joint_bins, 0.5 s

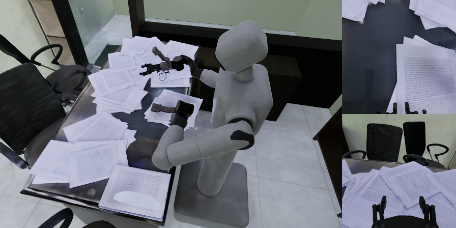R joints 1 26 19 -89 16 21 26, 559 -429 166, 96 11 -25, 12 -99 4, 71. L joints -59 11 100 -103 -129 -19 67, 302 -121 30, 35 -31 -88, 3 -94 34, 18. Camera 157 676 1005, 12 -66 -74, -98 -19 1

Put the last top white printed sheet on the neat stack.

128 128 128 128 128 128 128 255 125 129 129 126 125 125 128 0
